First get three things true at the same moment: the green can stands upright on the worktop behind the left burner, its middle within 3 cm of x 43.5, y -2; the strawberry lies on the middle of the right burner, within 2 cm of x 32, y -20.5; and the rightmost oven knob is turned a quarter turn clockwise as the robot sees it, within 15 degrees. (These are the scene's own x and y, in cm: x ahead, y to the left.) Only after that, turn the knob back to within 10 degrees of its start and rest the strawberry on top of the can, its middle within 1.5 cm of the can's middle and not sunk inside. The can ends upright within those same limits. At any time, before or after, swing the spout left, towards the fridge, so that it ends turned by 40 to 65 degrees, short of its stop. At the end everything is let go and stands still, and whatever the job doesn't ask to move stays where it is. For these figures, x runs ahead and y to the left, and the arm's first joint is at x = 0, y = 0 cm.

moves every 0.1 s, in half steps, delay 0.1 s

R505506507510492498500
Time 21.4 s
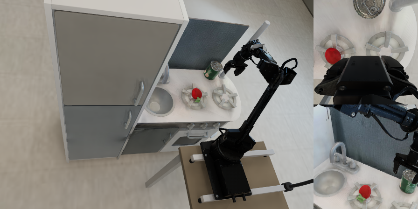C557 R636684415493599492401493492053

R508508522524484494500
R512516529539472491500
R516520534549462492500
R519514537553460490500
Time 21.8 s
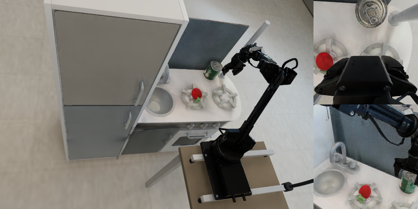C557 R637689418496600508404498473053

R524514536554462488500
R523518535553462490500
R526518535553462490500
R529522530550464490500
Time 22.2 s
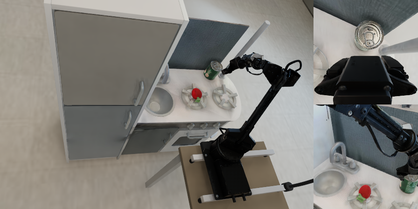C557 R639693426492589545419520445053

R533528526546470492500
R530530517534480494500
R527526512525486495500
R516516506511494499500
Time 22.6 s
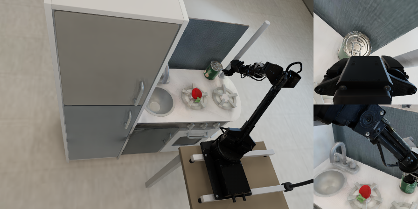C557 R643696432483571568436544438053

R512508502
R506500502
R503498503
R505498504
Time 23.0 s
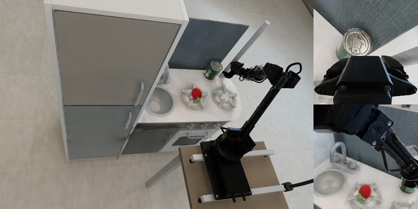C557 R645698431481570569437545437053

R505498504
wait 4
R497516500
R495530503
R489554504
R488566505
R484564510
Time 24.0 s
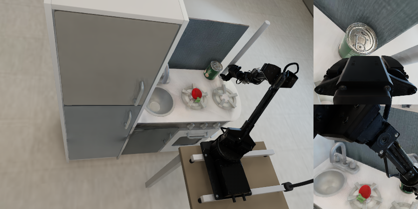C557 R644705431481569569435544438053

R481554513498498499500
R476536519500486497500
R473524522498476499500
R473512522493460502500
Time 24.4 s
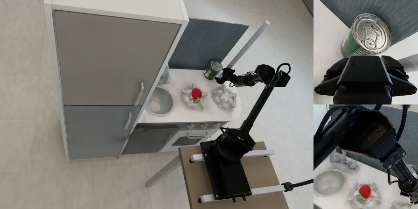C557 R642714434477570567441545433053

R474504525490448505500
R473504522486446507500
R473508516481448507500
R471506512489456504500
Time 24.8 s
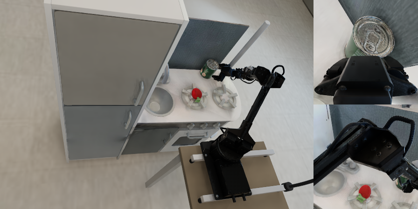C557 R638714437453573549465535413053

R464508506495464503500
R463508497496478502500
R464506496497490500500
R473504498500494500500
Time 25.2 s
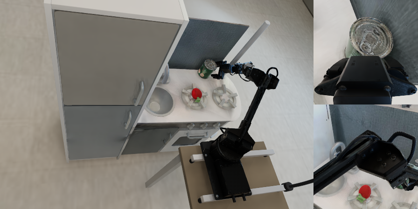C557 R634714438444574537481532407053

R482498503
R487496502
R490498502
R492496504
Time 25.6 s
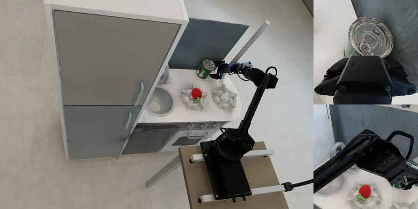C557 R633715438443574536482531407053

R490498502
R492498504
R493500502
hold
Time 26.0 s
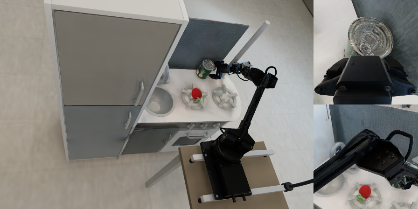C557 R632715438443574535483531406053

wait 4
R491498498500494500500
R483498496500490500500
R465498489500488500500
R449498486500486500500
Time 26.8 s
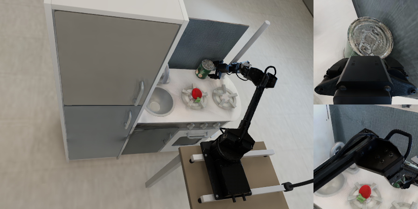C557 R630715438442574534484530406053

R440498484500484500500
R439496488500484500500
R441494489502484501500
R441492489503482500500
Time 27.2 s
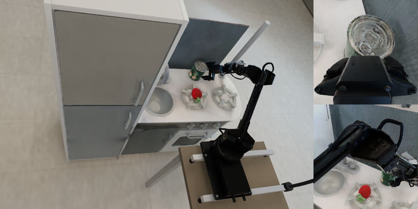C557 R620716434439575527494529404053

R445492488503486500500
R448492490503488500500
R458492494502492501500
R470492495
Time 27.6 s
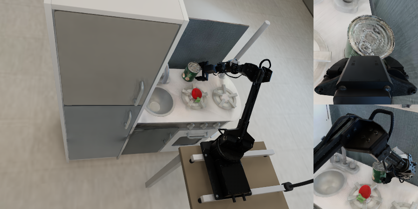C557 R610716431437575521502529404054

R483492499
R493494502
R499494504
R499494504
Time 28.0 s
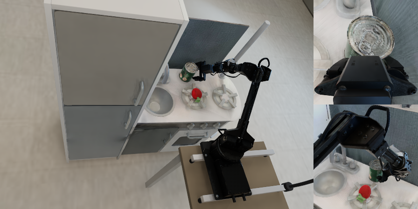C557 R608716430437575521502529404054

R499492504
R499494504
R500494503
R500496503
R500496503
hold
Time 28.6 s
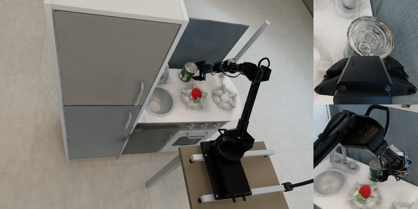C557 R608716430436574521503529404054

hold
R513500500
R523498501
R537492500497512497500
R544488495491520495500
R541474492484536491500
R534470484476550485500
R524460481475554484500
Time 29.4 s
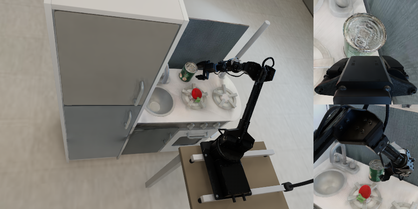C557 R613712429446580526482518403054

R517456483477552483500
R508462472477550483500
R498470465477550483500
R488482453476550485500
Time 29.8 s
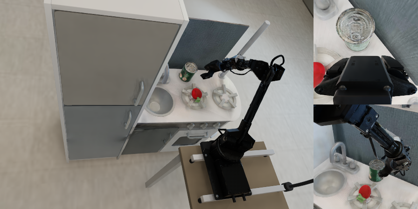C557 R616706424464589527448505415054

R481490445476548485500
R479494438475548484500
R479494438475548484500
R477492441476548485500
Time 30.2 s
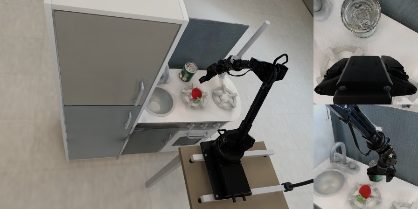C557 R614704413484597518418497443054

R479496438475548484500
R480504444478540486500
R482512450479530490500
R489520467485516493500
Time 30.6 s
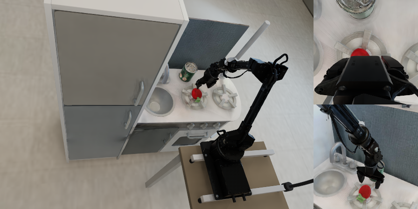C557 R610704403498600507403499476054

R496526481491506495500
R500520487494502498500
R503512490
R505510494
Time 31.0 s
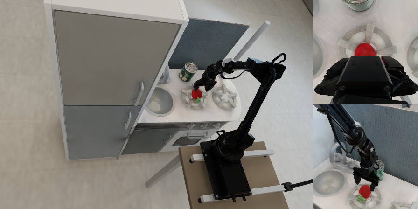C557 R608705400500600503402500481054

R505510494
R505508494
R505508494
R505506497
R504504498
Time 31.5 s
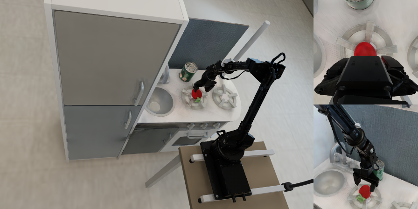C557 R608706400500600502402500481054

hold
hold
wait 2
R499508502
R497518503
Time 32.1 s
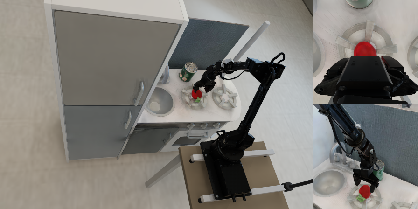C557 R608706399500600501402501481054

R499528507
R498534509
R498536506
R499534507
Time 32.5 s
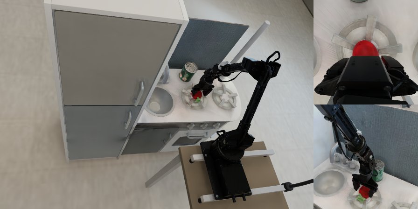C557 R608713398500600499402500481054

R500526506
R499518504
R499508507503502500481
R499502507503502500481
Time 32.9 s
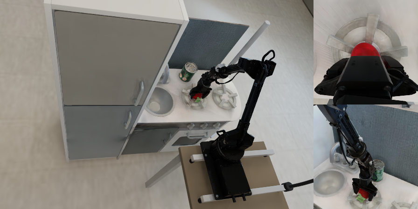C557 R608717398501600498402500481050

R498498509503500500488
R501498508503500500490
R499498507503500500491
R498498509503500500491
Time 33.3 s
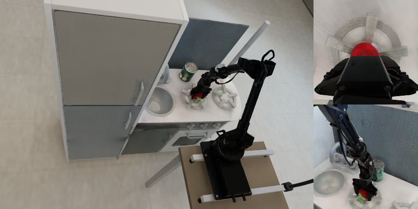C557 R608718398501600498402501482045

R499498507
R499500504
hold
hold
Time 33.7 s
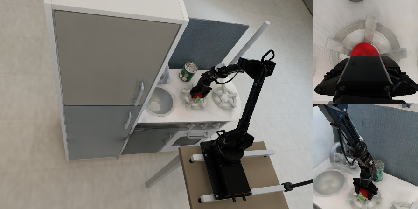C557 R608717399501600499402501482045

hold
R504486501
R507474501
R529462503
R550452503
R576462509
R600476509
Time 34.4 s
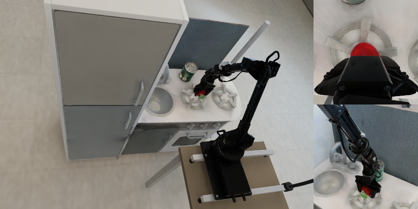C557 R612712400501600500402501479045

R611490508499508502490
R614496508499510502490
R613502506499510502490
R609506501496508502490
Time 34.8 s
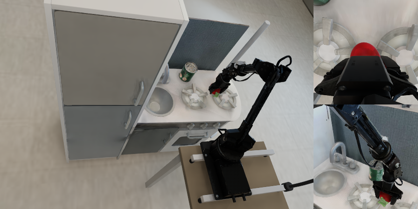C557 R631709404502600502403502478045

R595518496495508503490
R582526496497508503490
R556534490495508503490
R536536488495506503490
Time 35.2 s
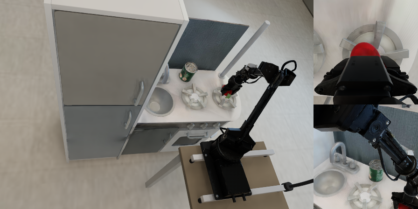C557 R648712406502600503402502480045

R515528492
R504522493
R501510496
R500504497
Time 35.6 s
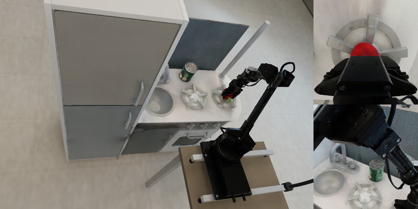C557 R650717405501600500402501481045

hold
hold
hold
hold
hold
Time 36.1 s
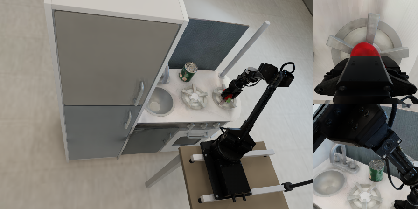C557 R650718404500600500402500481045

hold
hold
R503500500500500500514
R501500498500500500510
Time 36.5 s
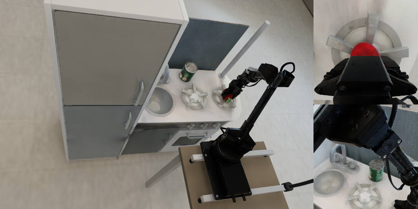C557 R650718404500600500402500481045

R500500500500500500507
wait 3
R500484500
R500472497
R502450488
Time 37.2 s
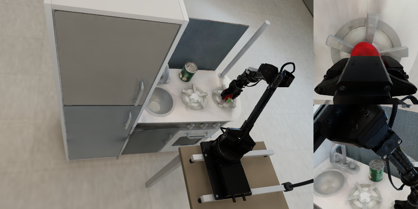C557 R651717405500600500402500481053

R504432477
R504440451501500496500
R503454429502498491500
R493480413507492485500
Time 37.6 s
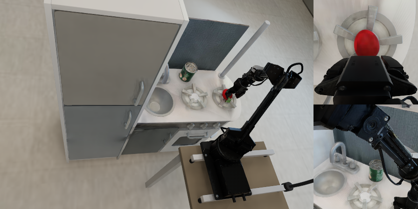C557 R650708398501600500402501481053

R488498406511486481500
R480520402516486484493
R482532406521490491493
R484550413520500498485
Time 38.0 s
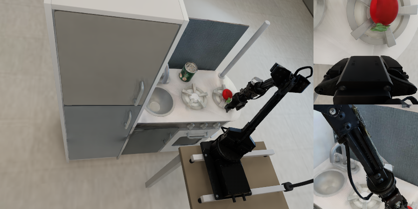C557 R647712378512598514405515472047

R494534448512504508489
R493546447513504516494
R494574458523506525492
R492602454523516532492
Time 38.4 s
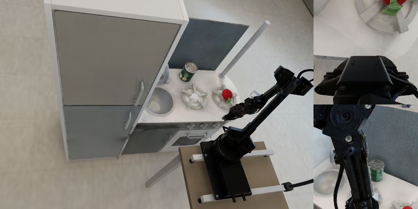C557 R646721372507595532405515475034

R495602469519518530494
R494592482518514525500
R493566499514508517500
R492544504511504512500
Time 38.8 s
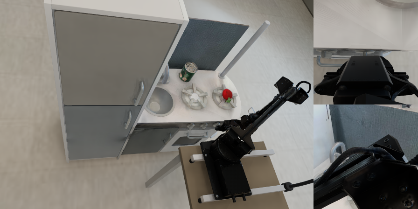C557 R645736369495590543401503483028

R492526509510500506500
R494516508507500504500
R495508503503500503472
R497502503502498501472
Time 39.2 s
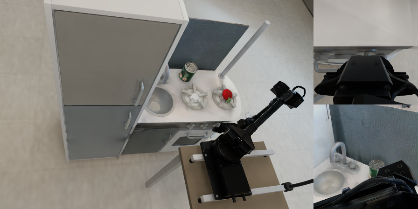C557 R644741370493587549401500485015

R497500503502498501486
R496500502502498501493
R496500502502498501493
R496500502500498500493
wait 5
R499500502498500514493
R499500502496500526493
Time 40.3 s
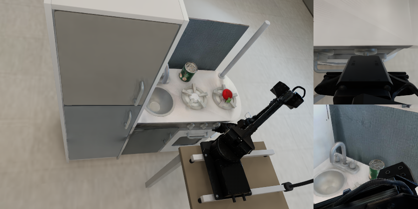C557 R644741370490586549401496486008

R503500497492502538492
R498498499490500549492
R501498498489500553492
R502498501490500555492
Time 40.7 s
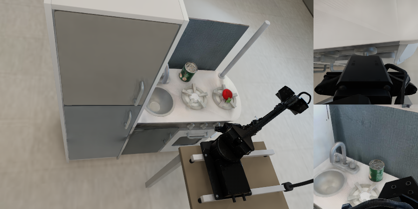C557 R643740370465582545406467488008

R500498500492502556492
R500498500492502559493
R500498503492502559493
R499498502493502557493
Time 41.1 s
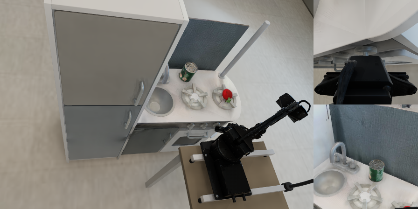C557 R643739370434564540428431491008

R499498502492504559493
R497498503492504559492
R497498503492502559493
R499498504491502558493
